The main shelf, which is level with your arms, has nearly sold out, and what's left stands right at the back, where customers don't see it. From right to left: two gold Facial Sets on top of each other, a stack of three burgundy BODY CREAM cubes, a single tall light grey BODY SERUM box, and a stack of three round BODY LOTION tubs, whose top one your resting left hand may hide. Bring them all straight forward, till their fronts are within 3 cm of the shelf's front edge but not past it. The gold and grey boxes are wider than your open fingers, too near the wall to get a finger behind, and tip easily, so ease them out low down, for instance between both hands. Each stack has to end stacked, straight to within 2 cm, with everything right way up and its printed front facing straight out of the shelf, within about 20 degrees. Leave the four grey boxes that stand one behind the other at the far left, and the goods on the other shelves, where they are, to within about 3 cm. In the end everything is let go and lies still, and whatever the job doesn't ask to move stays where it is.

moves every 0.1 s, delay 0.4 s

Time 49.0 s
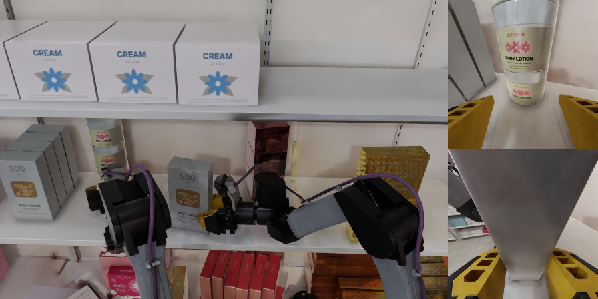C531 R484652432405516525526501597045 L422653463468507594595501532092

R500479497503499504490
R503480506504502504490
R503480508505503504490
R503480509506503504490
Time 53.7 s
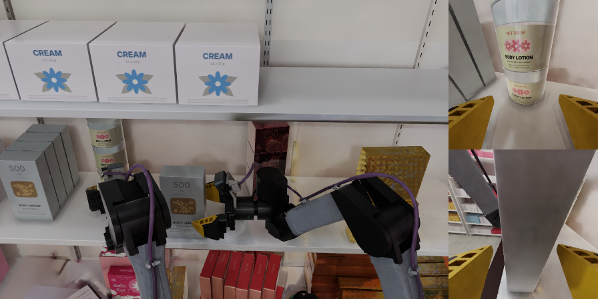C531 R482645426400505506505489599092 L422654463468507594595501532092

R528564490477505488500
R517568490476504488500
R520568495476510489500
R527564500477517491500
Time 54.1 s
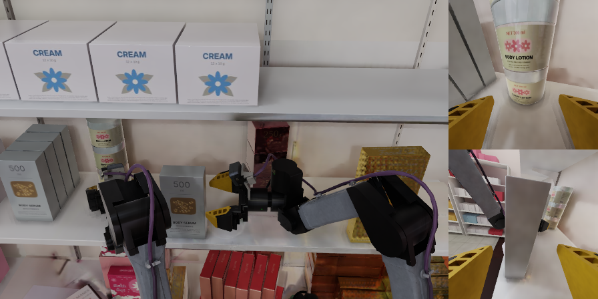C531 R490637428400502508507484598092 L422654463468507594595501532092

R535563505476524492500
R538559510477527493500
R538558513478528494500
R538560514478529494500
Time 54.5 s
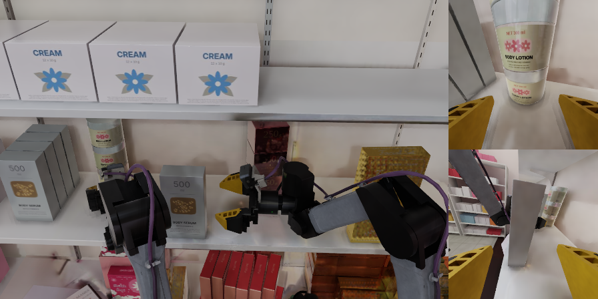C531 R496639426401502512512485598092 L422654463468507594595501532092

R539562514477529494500
R540563514477530495500
R541564515477530495500
R531565511477522494500
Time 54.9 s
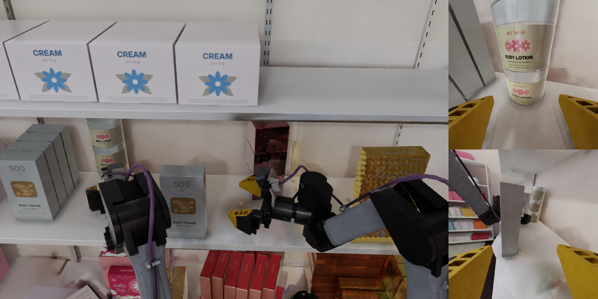C531 R506638429406498534534487593092 L422654463468507594595501532092

R532566511477522494500
R535567510477524495500
R529569506477520494500
R532568508478521495500
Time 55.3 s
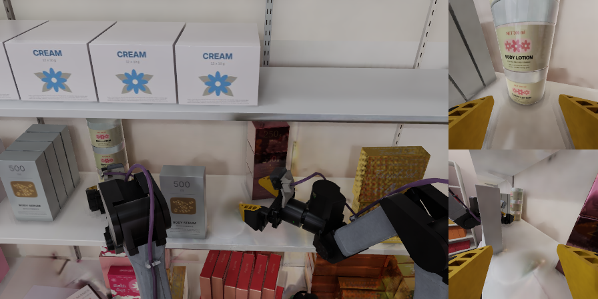C531 R516638433418495557557490582092 L422654463468507594595501532092

R524568505478516494500
R529569506478519494500
R523569503478515494500
R529569505478519495500
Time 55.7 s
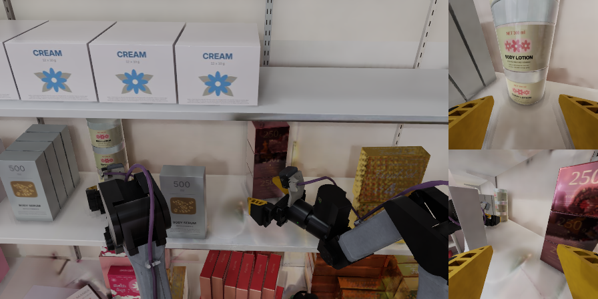C531 R523637436429492570571493570092 L422654463468507594595501532092

R523569503478515494500
R518570500477511493500
R521570503477514494500
R518571501477511493500
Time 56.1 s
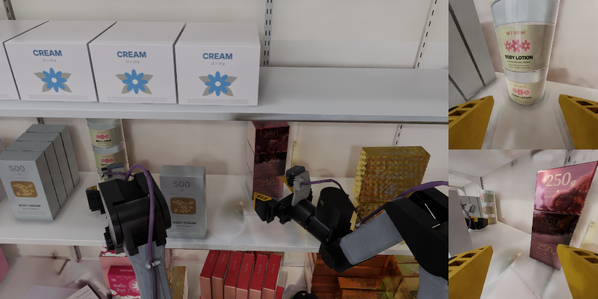C531 R528637439440490580580495559092 L422654463468507594595501532092

R515572499477509493500
R510572496478505492500
R508572495478504492500
R507572495478503492500
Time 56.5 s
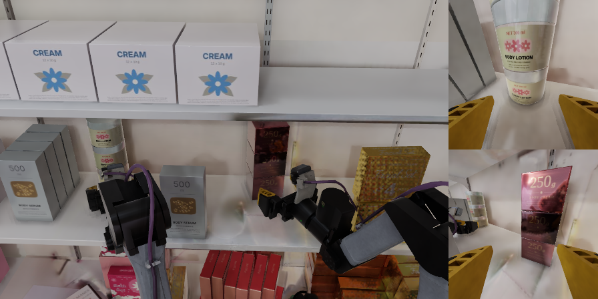C531 R533637441450489586586498550092 L422654463468507594595501532092

R507573495477503492500
R514568501479509493500
R512559503481508494500
R507549511484508495500
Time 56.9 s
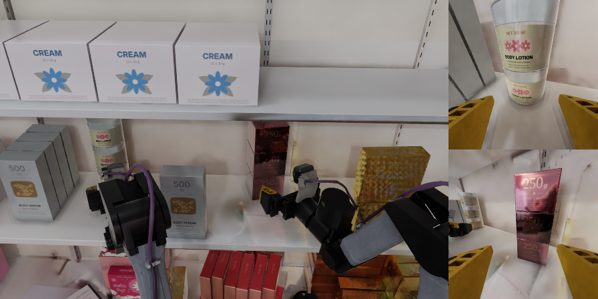C531 R534637442453489588588499547092 L422654463468507594595501532092

R502540515487506495500
R499537518489505495500
R497531518490504496500
R497527515491503496500
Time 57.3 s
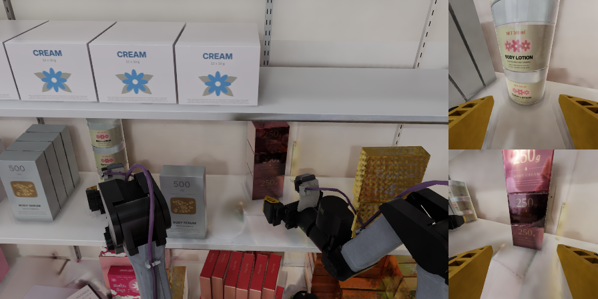C531 R538645442459498591591501541092 L422654463468507594595501532092

R497526513491502496500
R496527512491502496500
R495529512491502496500
R495530512491502496500
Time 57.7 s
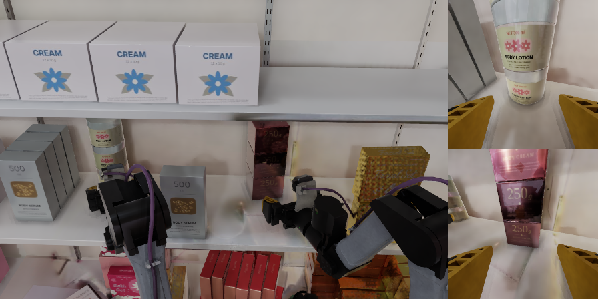C531 R538649446464501593593502536092 L422654463468507594595501532092

R496530511491501496500
R496528508491500496500
R496526505491500496500
R496525504491500496500
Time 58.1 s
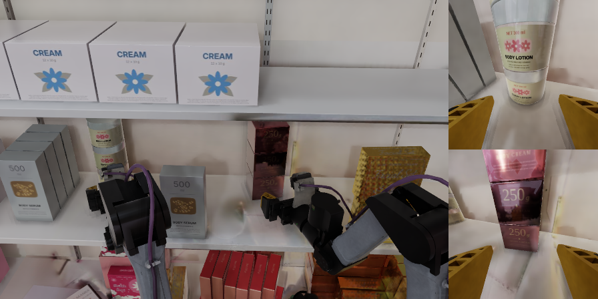C531 R538649449466500594594502534092 L422654463468507594595501532092

R496526504491500496500
R496526504491499496500
R497524502492499496500
R498519501493499496500
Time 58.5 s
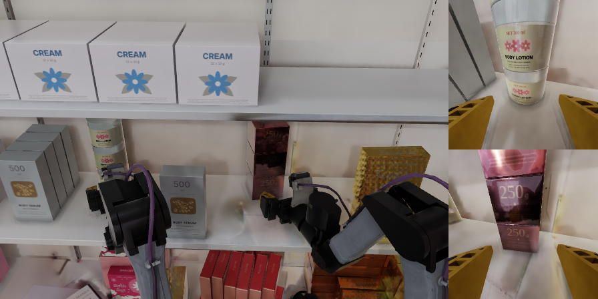C531 R538649450467500594594502533092 L422654463468507594595501532092

R498511500496499498500
R499505500
hold
hold
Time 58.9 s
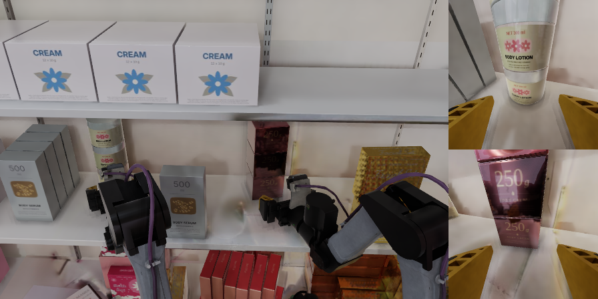C531 R537654451468506594595502532092 L422654463468507594595501532092

R499498499
R499498499
R499498499
hold
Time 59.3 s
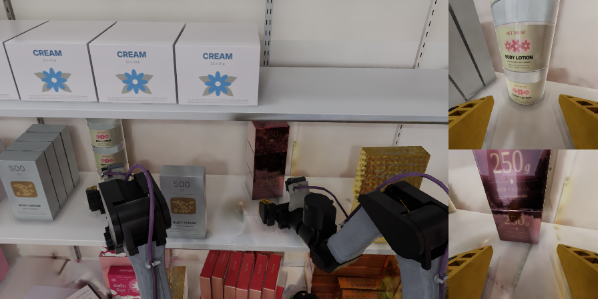C531 R537656452468509594595501532092 L422654463468507594595501532092

hold
R497499505501501500500 L500501502
R495499510 L499501505500499500500
R494500517501502500500 L498502509500497500500
R495501519500503500500 L498503512500496500500
R498503514499503499500 L498504509499496499500
R499504512499503499500 L496505509499495499500
R499505511498503499500 L493505508499494499500
R499506511498503499500 L493506509499494499500
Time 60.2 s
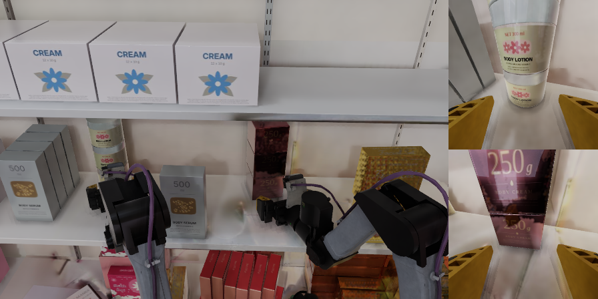C531 R536656455468508594595502532092 L422654465468507594595501532092

R498506508498503499500 L495508507498494498500
R496506506499502499500 L495508506498494498500
R494505505499501499500 L495507506498494498500
R492505503499500499500 L495508505498495498500
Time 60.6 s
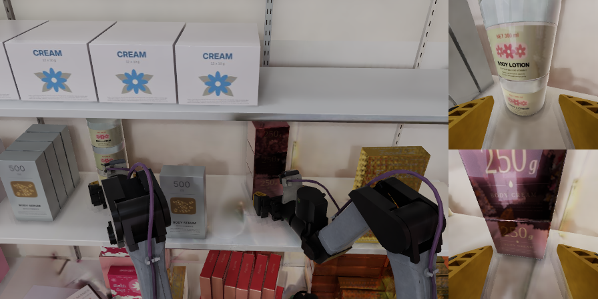C531 R534655459468507594595502532092 L422653469465505594594501535092

R491503502499499499500 L496508504498495498500
R493503500 L496508502498496498500
R495504500 L497507501498497498500
R496504500 L497506500498497498500
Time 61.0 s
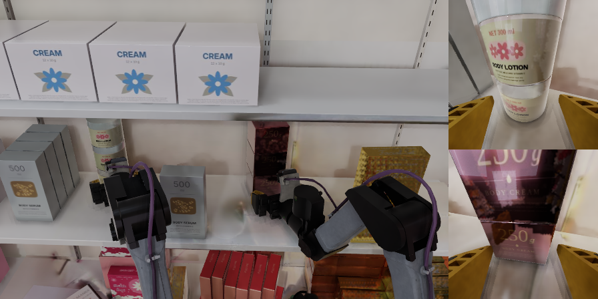C531 R533656461468508595595502532092 L421654471462505592593501538092

R496505499 L497506500498498498500
R496504499 L498506500499498498500
R496504499 L498505500
R497504500 L498505500
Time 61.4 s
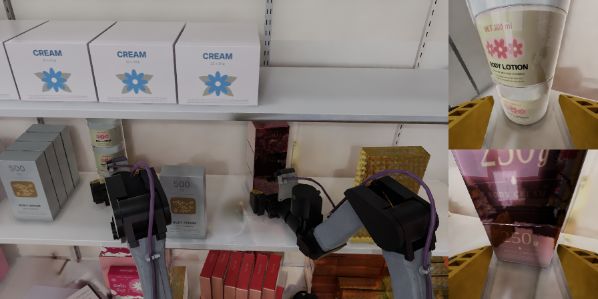C531 R532656461468507594595502532092 L421654472460506592592502540092

R499503500 L499503500
hold
hold
hold
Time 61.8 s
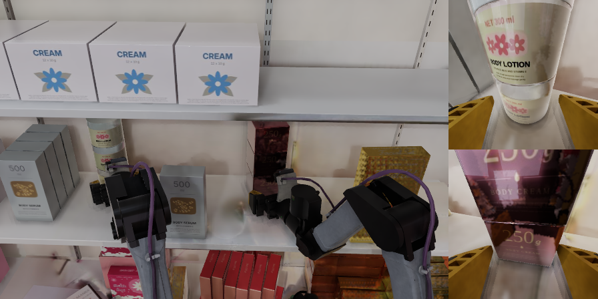C531 R531656461467508594594501533092 L420655472459507591591501541092

hold
R499499502500500500500 L499500502
R497500503500499500500 L499500504
R496499508500503500500 L498500506
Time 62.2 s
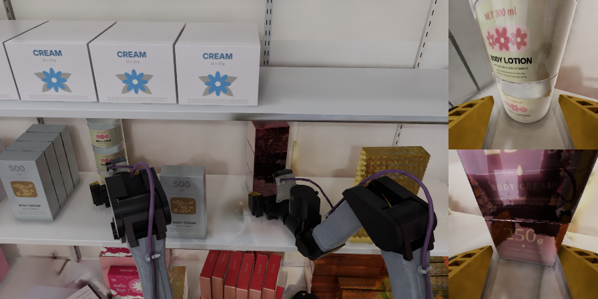C531 R531657461467509594594501533092 L420656472459507591591500541092

R495500511500507500500 L497501507
R497501514500511500500 L497502508499499500500
R500501515499512500500 L497502508
R501501514499512500500 L497502507
R502501514499511501500 L497502506
R502501511499509501500 L497502505
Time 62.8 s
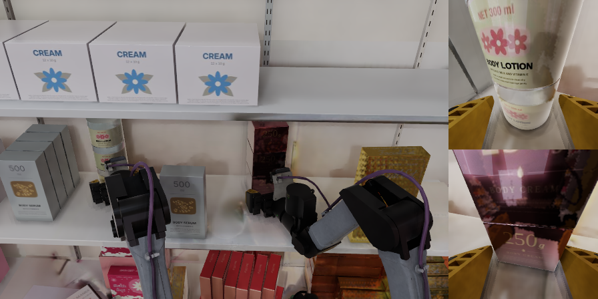C531 R529657463471508595596501529092 L419655474459507591591500541092

R503503509499506501500 L498502505
R503503505499504501483 L499502503499499500483
R503504503499502501483 L499502501500499500483
R503503501499501501486 L500502501500499500487
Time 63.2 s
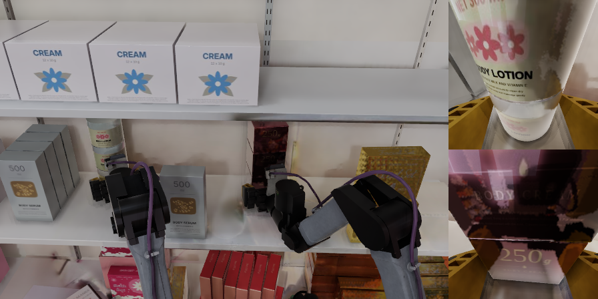C531 R529656468481508598598500519093 L418655477458507591591500542092

R503503501499501501486 L500502501500500500487
R502503501499501501486 L500502501500500500487
R502500501 L500487500504500502490
R502496501500501502490 L500471500508500504490
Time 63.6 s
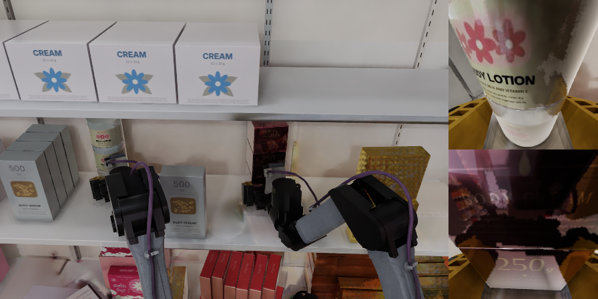C531 R529656469484508598599500516091 L418655478458507590590500543090

R502494501501501502490 L500462500511500505490
R502489501503501503490 L501448499515500507490
R502483501504501504490 L501433499520500509490
R502480501505501505490 L501424499522500510490
R502480501505501505490 L501425499522500510490
R503480501505501505490 L501425499522500510490
R503481501505501505490 L501425499522500510490
R502481501505501505490 L501425499522500510490
R502481501505501505490 L501425499522500510490
R503481501505501505490 L501426499522500509490
R502481501505501504490 L501427498522500510490
R503474501507501505490 L501413497525500511490
R502474501507501506490 L501414496525500511490
R502475501506501505490 L502415496525500511490
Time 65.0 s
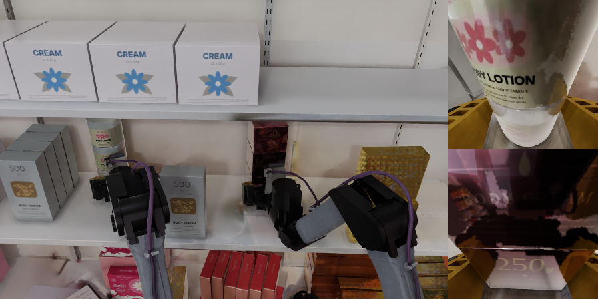C531 R529656469484508598599500516091 L418655478457508590590500543090

R501475501506501505490 L502417494525500511490
R502475501506501505490 L502418494525500511490
R502475501506501505490 L502418494525500511490
R502475501506501505490 L502418493525500511490
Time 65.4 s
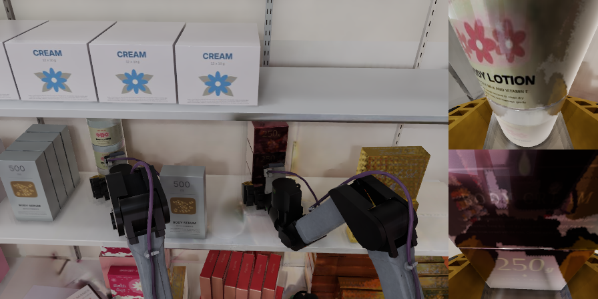C531 R529656469484508598599500516091 L418655479457508590590500543090

R501475500506501505490 L502420494525500511490
R501476500506501504490 L502426494524500510490
R501469500508501505490 L502424494525500511490
R501467500509501505490 L502435494523500510490
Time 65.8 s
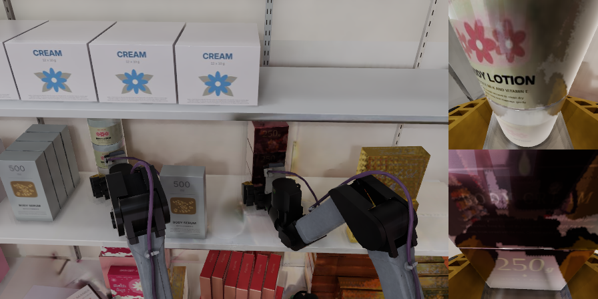C531 R529656469484508598599501516091 L418654479457508590590500543090

R501454500511500505490 L501441495519500508490
R501442500513500506490 L501446495515500506490
R501434499513500506490 L501453495511500505490
R499426499514500505490 L502460496508500504490
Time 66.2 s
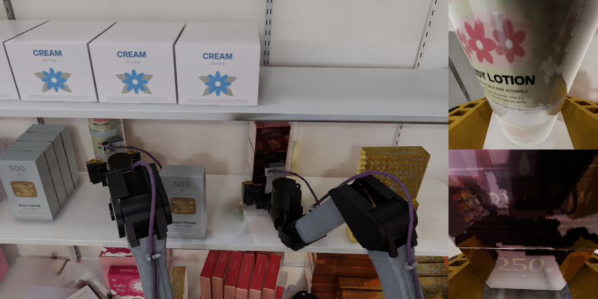C531 R529656470485507599599503515091 L418638479457495590590500543090

R499426500515500506490 L502462496509500504490
R499427500517500506490 L502463495510500504490
R498428501518499507490 L502463494512500505490
R499428500519499507490 L502463495512500505490
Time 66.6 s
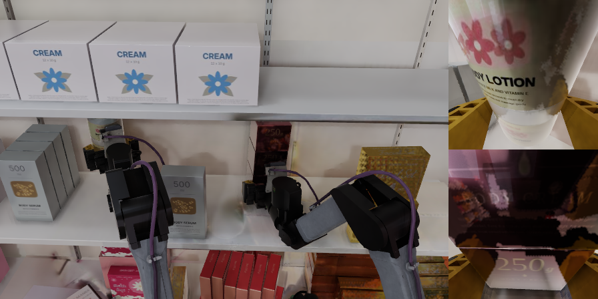C531 R529655469486510598599503514091 L418628479457488590590499543090

R498428500519499507490 L502463495513500505490
R498428500519499507490 L502463495513500505490
R498428496519499507490 L502462489513500506490
R498431491518500507490 L502460483513501506490
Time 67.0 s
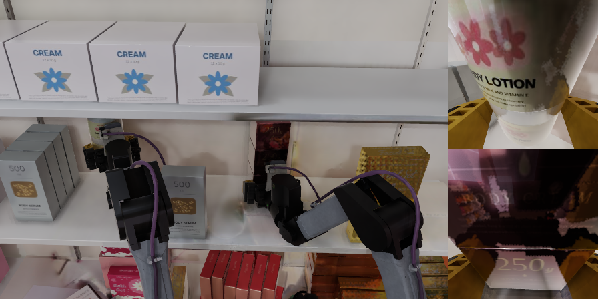C531 R530655469486513598599503513091 L418628479457491590590500543090

R498444479515502507490 L502461471513501507490
R496462470511503506490 L504463460513502508490
R495471460510503506490 L502465448514502509490
R496477453508503506490 L500466443515503510490
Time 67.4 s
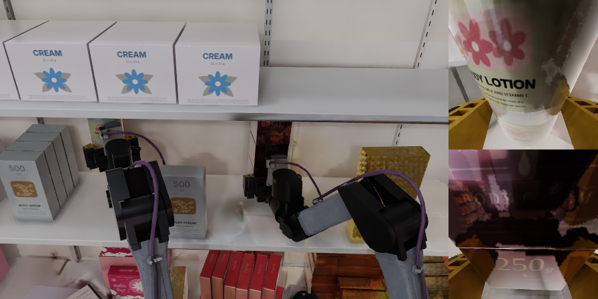C531 R530648469486508599599504513091 L418628479457492590590500543090

R498486457507504505490 L500466447516503510490
R500491459506505505490 L500468447516503511490
R502499459504506505490 L502470447516503511490
R503502461503505505490 L504471450516503511490
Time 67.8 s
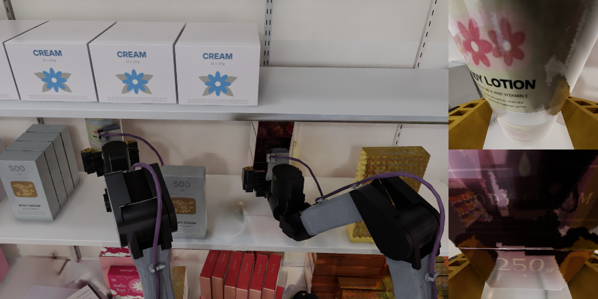C531 R528640461489504599599505510091 L418628471459497591591501541090

R503507460502505504490 L503476451516503512490
R503512460501505504490 L503480452515504512490
R503517461500506503490 L504484453515504512490
R502522461499506502490 L505489453513504512490
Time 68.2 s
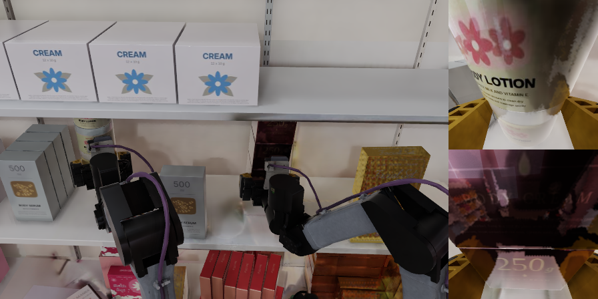C531 R527637449493502600600506507091 L417628456460498592592503540090

R503526462498505501490 L506496455511504512490
R504526468498505500490 L507497463510504511490
R505525475498504499490 L507499471509505510490
R506526486498503499490 L508511483507504507490
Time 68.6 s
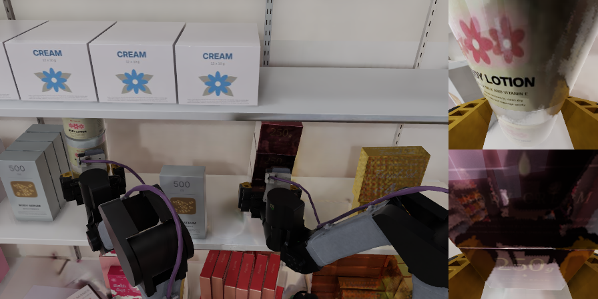C531 R526636437498501600600509502091 L416629442461496592592505539090

R506530491498502498490 L508523490505504505490
R505536494497500496490 L508537494502503501490
R502542495496499494490 L506552496498503497490
R500549496494498491490 L504566498494503494490
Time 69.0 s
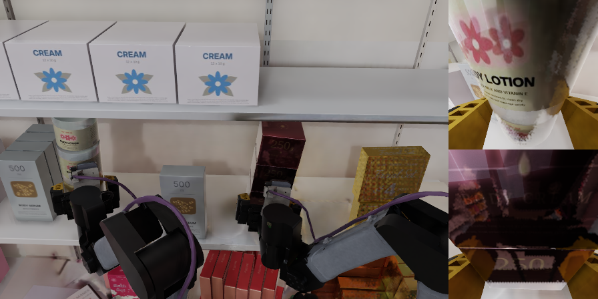C531 R525638428502500600599512498091 L415629432462493592592507539090

R498551497493498490490 L502568499493502492490
R496560497491497487490 L502581498488502488490
R496561497490497485490 L502576497488501488490
R495568497488496483490 L502585497485501485490
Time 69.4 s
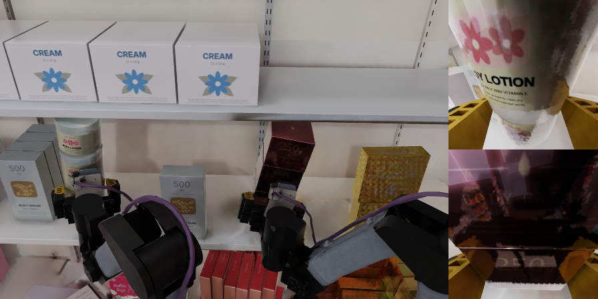C531 R527637427505497600598518496091 L417630430463488592592509538090

R496564497489496484490 L503576496487501487490
R496566497488496483490 L503584496485501485490
R496562496489496484490 L504578495486501486490
R497557496490496485490 L504572494487501487490
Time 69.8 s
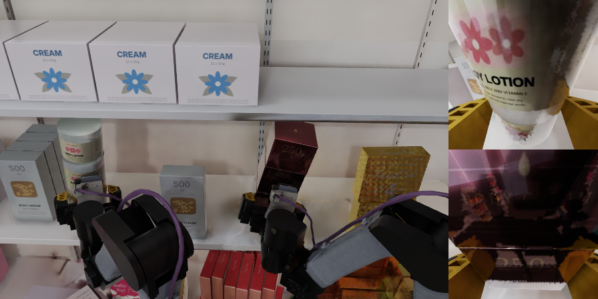C531 R527638427506497600598519495091 L417636431464490593593508537090

R497561496489496484490 L506570493488501488490
R497566495488495483490 L506570493488501488490
R498565495488495483514 L506569493488501488514
R498562495488496484500 L506567492489501488500
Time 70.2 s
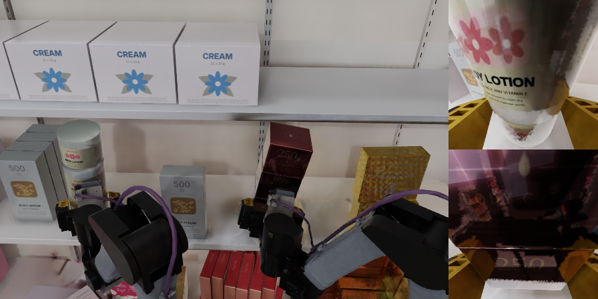C531 R527642427506499600599516494091 L416641432464495593593506536090

R498555495490496485500 L506563492490501489500
R497559495488495482500 L504579493484500484500
R498563496486495479500 L503597494478500478500
R498567496485496478500 L502612496473500474500
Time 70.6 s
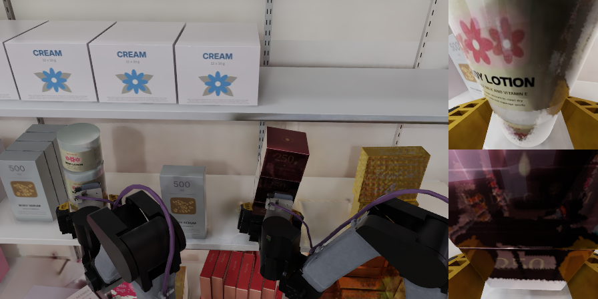C531 R527645428507500600599515493092 L416641432465494593593507536091

R498567496485496478500 L502613496472500474500
R498565496485496478500 L501610497473500474500
R498558497486497480500 L501604497474500475500
R499554497486498481500 L501589498477500478500
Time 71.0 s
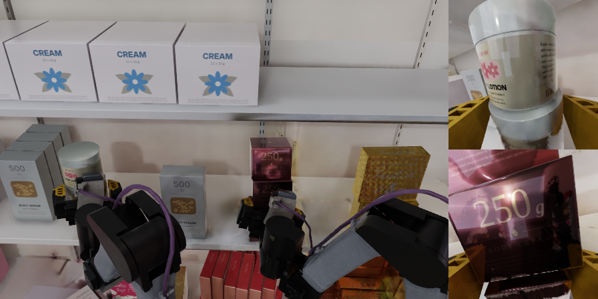C531 R527642427506496600598521495094 L417630431466478592592513537093

R501550494486498482500 L502569495481500482500
R504543490486499484500 L504549493485500486500
R505539481487500485500 L507533485489501489500
R507533474488501486500 L509520479492501492500
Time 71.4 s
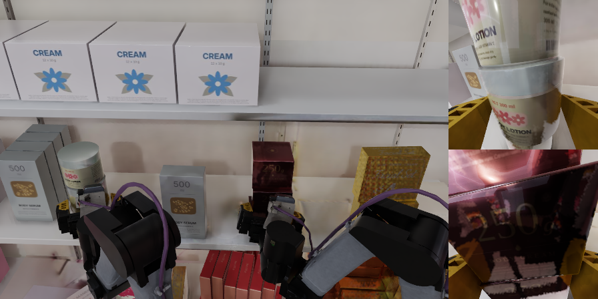C531 R527646427504496600598517496094 L417643430465489593593508536093

R506528464488502487500 L512511473494501494500
R507522462490503489500 L515505473495502495500
R507516466492505491500 L515507477495503495500
R509501475496506497500 L514511481494503494500
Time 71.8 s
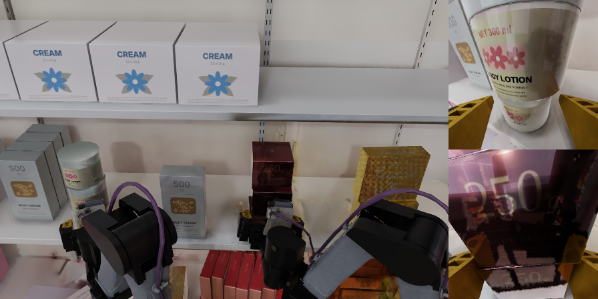C531 R526649425500499600599512500094 L418654427463502593593503537093

R510493481498507500500 L513514485494504494500
R512492484499508500500 L512515488494504494500
R512493487499508500500 L511515490494503494500
R512495489499508500500 L510515492494503494500
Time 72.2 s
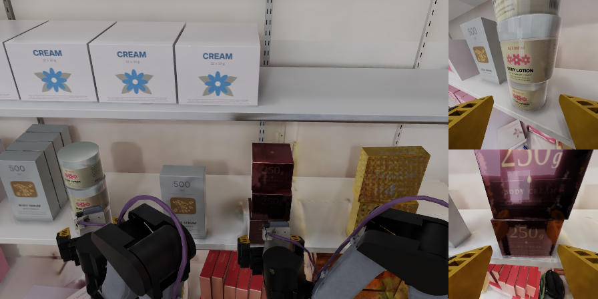C531 R525656413496508600600501504094 L420650418461501592592503539093

R512495490499508500500 L509515493494503494500
R512494491499507500500 L508515493494503494500
R512494490499507500500 L508516493494503494500
R512494492500507500500 L508516494494503494500
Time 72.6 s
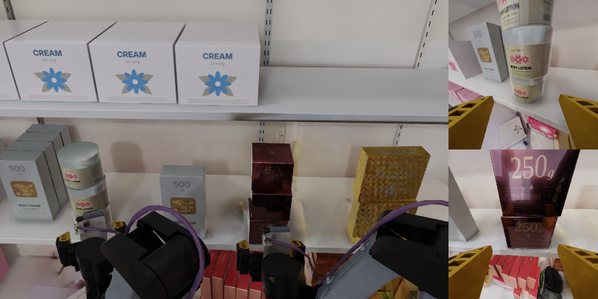C531 R524655408496508600600501504094 L422649413462501592592503538093

R512495494500507500500 L507516496494503494500
R512497497500507500500 L507517498494503494500
R512496499500507500500 L506517500494502494500
R511496499500507500500 L506518500494502494500
